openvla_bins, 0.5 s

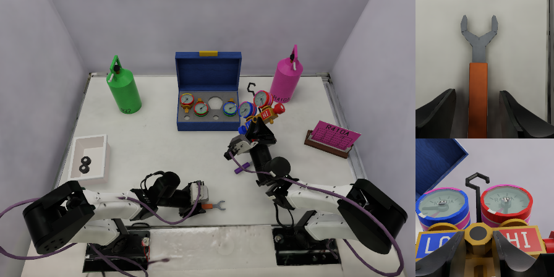R 154 -51 852, -27 -92 29, 64 -39 -66, 22. L -18 233 926, 86 20 46, 8 85 -53, 35. Camera 939, 0 -52 -85

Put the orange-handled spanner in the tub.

128 128 128 128 128 128 0 126 133 132 123 124 133 95
